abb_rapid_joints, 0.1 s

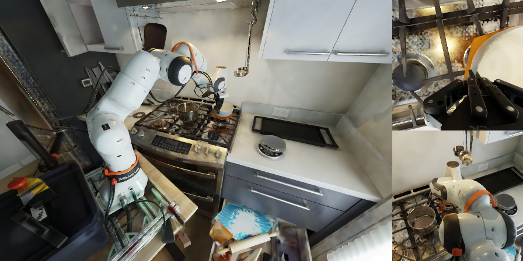R joints -8 45 14 -81 -8 133 84, 757 40 108, 11 5 -99, 97 19 12, 5. Camera -74 -518 648, 58 57 -59, 69 -73 -2
MoveAbsJ [-8.0,45.3,13.6,-80.9,-7.5,132.5,83.9], vmax, fine, tool0;
g_MoveTo 4.7;

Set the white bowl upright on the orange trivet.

MoveAbsJ [-6.7,45.8,12.6,-79.6,-8.6,132.4,85.5], vmax, fine, tool0;
g_MoveTo 0.0;
